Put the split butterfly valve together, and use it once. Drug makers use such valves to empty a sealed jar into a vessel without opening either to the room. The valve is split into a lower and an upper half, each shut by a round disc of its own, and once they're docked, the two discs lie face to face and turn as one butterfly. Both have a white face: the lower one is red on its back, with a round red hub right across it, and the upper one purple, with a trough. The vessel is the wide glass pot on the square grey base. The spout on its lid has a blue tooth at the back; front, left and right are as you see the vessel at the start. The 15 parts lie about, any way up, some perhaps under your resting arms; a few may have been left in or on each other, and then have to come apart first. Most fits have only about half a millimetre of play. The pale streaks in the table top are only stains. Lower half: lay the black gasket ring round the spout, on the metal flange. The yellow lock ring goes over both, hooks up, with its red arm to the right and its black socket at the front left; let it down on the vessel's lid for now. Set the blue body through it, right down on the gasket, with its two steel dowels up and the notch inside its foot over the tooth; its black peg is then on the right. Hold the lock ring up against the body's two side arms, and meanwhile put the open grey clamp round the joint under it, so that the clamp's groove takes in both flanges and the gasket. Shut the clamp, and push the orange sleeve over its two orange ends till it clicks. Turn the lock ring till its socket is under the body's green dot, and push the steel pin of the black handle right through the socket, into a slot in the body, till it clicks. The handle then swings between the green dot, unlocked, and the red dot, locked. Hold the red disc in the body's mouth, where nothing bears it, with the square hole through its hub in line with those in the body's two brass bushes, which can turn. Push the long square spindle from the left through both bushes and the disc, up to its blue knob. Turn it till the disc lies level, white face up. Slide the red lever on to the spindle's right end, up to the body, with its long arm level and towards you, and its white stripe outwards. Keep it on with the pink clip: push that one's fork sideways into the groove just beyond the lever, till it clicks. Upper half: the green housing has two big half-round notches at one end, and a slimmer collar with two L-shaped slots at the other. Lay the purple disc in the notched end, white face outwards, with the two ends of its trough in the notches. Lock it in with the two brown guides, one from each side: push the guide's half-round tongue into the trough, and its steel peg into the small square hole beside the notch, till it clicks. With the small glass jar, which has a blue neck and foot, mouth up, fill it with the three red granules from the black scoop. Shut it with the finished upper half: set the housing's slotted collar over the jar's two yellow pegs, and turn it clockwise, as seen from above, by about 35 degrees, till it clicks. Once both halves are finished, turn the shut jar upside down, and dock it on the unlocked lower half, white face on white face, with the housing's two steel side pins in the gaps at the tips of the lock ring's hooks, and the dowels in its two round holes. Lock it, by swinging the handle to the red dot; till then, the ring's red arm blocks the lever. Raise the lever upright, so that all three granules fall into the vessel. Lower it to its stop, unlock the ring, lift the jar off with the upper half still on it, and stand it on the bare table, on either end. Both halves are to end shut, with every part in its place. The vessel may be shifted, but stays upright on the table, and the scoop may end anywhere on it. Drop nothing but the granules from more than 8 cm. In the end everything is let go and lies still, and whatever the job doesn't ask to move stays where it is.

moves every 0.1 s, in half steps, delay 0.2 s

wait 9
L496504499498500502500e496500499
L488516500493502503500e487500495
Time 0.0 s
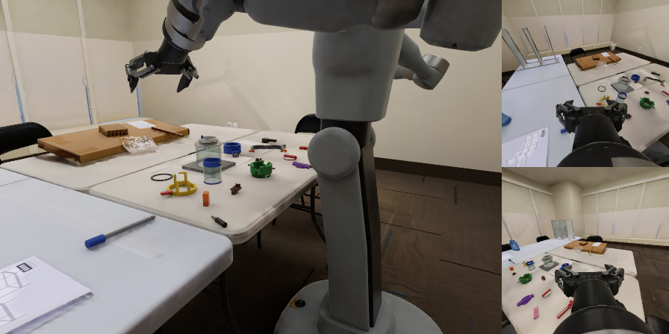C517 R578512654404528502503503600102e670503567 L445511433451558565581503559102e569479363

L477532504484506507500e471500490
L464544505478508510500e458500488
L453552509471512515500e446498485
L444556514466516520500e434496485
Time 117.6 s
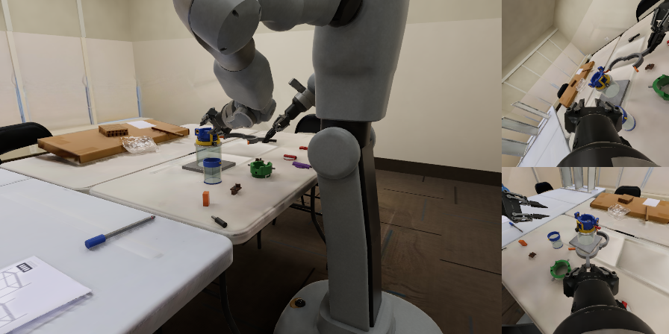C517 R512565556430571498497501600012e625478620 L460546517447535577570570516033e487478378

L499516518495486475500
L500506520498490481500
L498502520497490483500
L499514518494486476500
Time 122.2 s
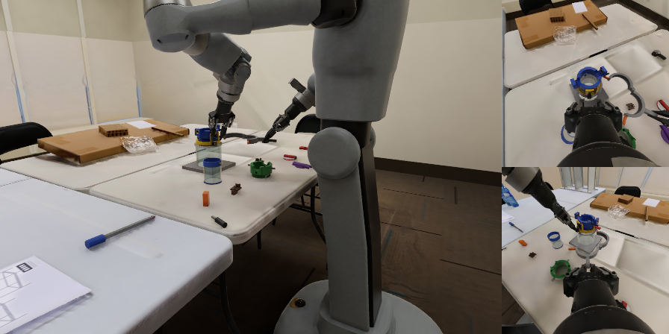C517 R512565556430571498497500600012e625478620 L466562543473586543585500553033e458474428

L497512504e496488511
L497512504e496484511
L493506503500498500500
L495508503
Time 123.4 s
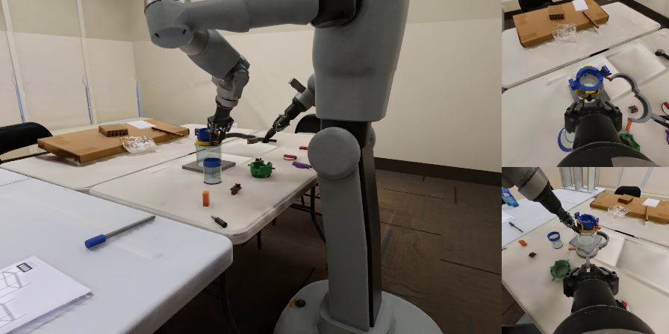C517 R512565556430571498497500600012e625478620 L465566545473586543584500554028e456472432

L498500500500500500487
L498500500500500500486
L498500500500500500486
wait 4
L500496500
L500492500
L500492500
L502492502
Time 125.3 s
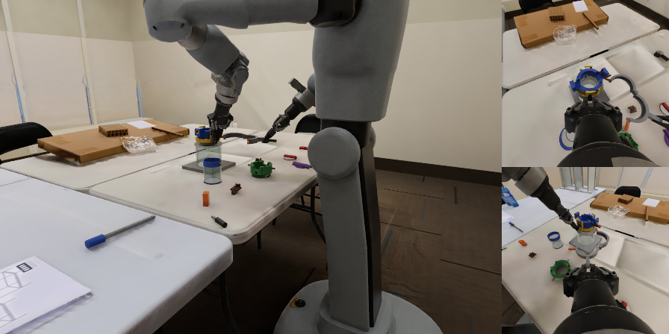C517 R512565556430571498497500600012e625478620 L465564545473587542584500554014e456469432

L500496502
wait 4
L500494500
L500490500
L500492500
L500492500
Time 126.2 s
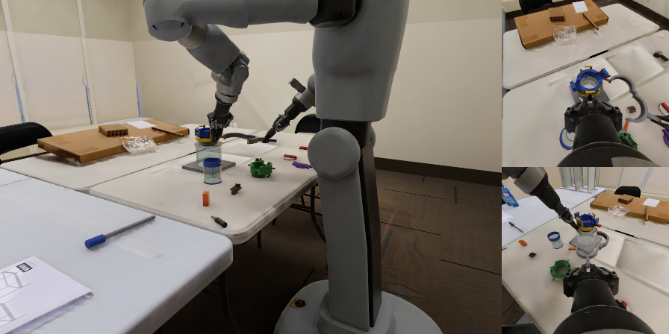C517 R512565556430571498497500600012e625478620 L465563545473587543584500554014e456468432

L500492500
L500492500
L500494500
L500494500e497484504
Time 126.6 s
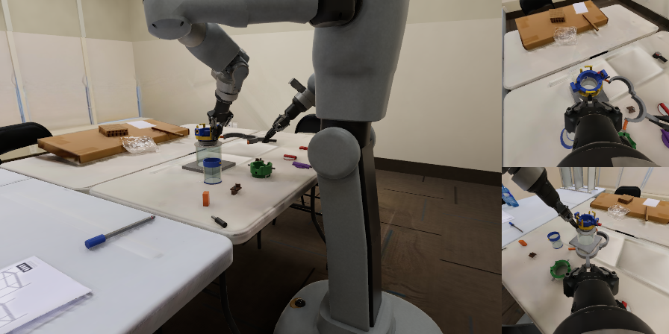C517 R512565556430571498497500600012e625478620 L465561545473586543584500554014e456467432

Le499484504
hold
hold
hold
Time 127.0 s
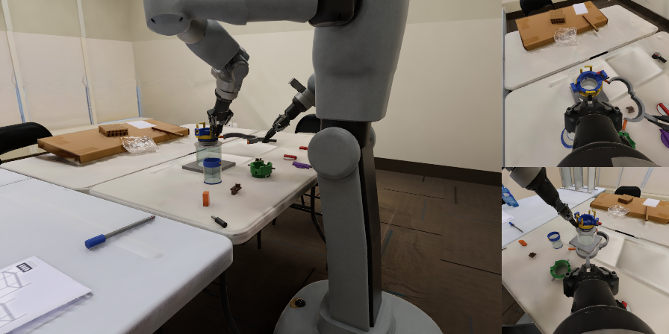C517 R512565556430571498497500600012e625478620 L465560545473586543584500553014e456465432

R494498501
R488498500
R486498499
R485500501
R485500503
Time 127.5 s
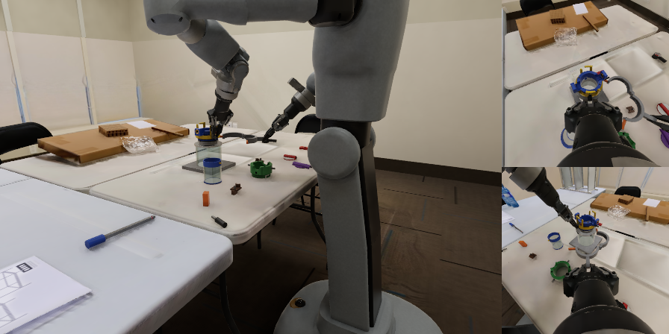C517 R511564556430571498497501600012e624479620 L465560545473586543584500554014e456465432

R485500503
R487500504
R485500501
R487500502
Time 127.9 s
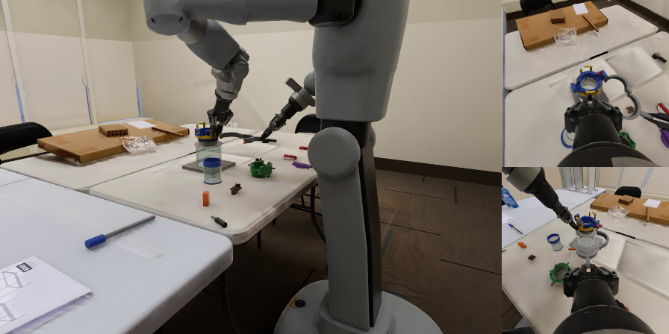C517 R508564556430571497497501600012e622480620 L465560545473586543584500554014e456465432

R485500501
R485500503
R485500501
R487500502
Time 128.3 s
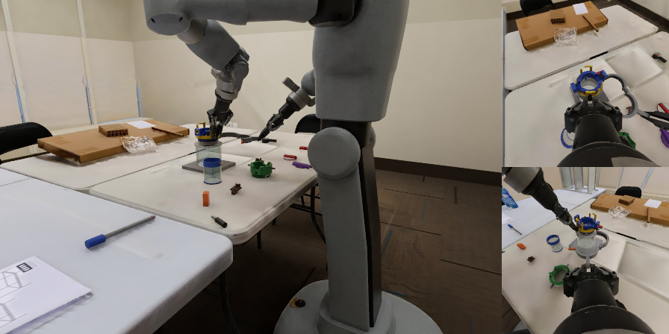C517 R506564556430571497497501600012e620481620 L465560545473586543584500554014e456465432

R485502501
R485500503
R485500503
R485500501
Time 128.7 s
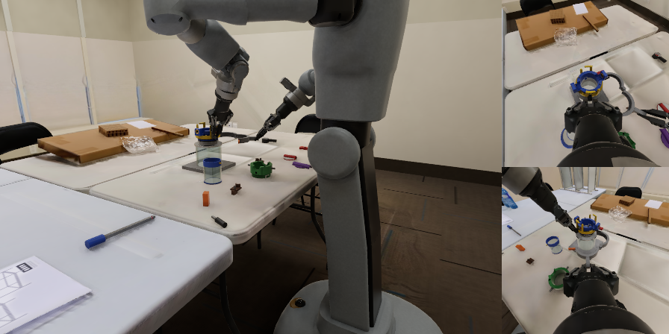C517 R503564556430571497497501600012e617482621 L465560545473586543584500554014e456465432

R487502502
R487502502
R485502501
R485500501
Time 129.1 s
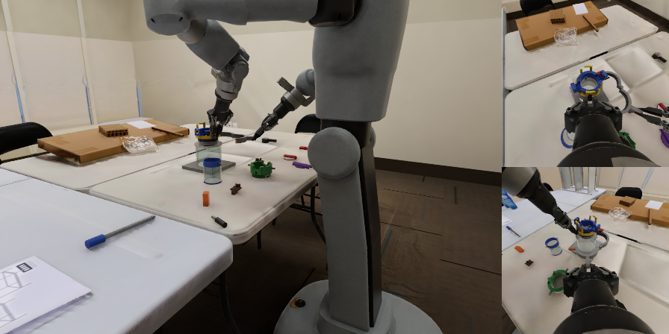C517 R501564556430571497497501600012e615483621 L465560545473586543584500554014e456465432

R485500501
R485500503
R487500504
R487502502
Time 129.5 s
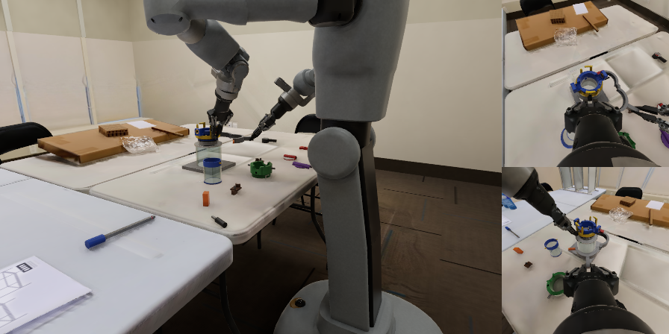C517 R498564556430571497497501600012e613484621 L465560545473586543584500554014e456465432

R485502501e491514496
R485500501
R488502500
R488504500
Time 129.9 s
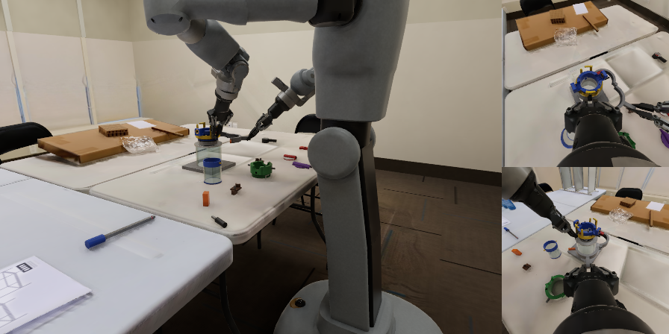C517 R495564556430571498497500600012e611485621 L465560545473586543584500554014e456465432

R487504502
R485502501
R485500501
R487500502
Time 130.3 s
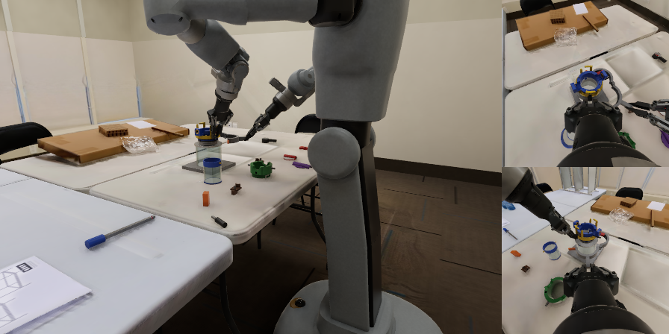C517 R493564556430571498497501600012e609487621 L465560545473586543584500554014e456465432

R485500501
R485500501
R485500501
R485502501
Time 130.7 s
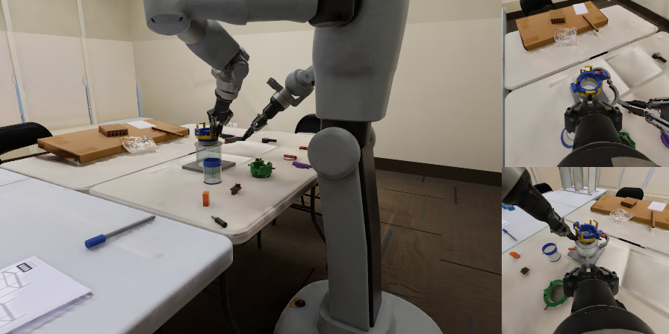C517 R490564556430571497497501600012e607488621 L465560545473586543584500554014e456465432

R485502501
R487500504
R487500504
R485500501
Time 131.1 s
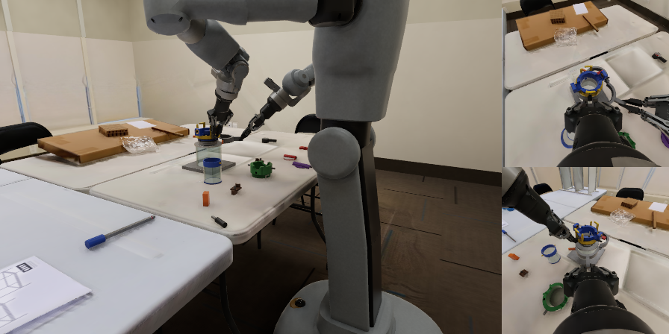C517 R488564556430571498497501600012e604488621 L465560545473586543584500554014e456465432

R486500499
R485500501
R485502503
R485502501
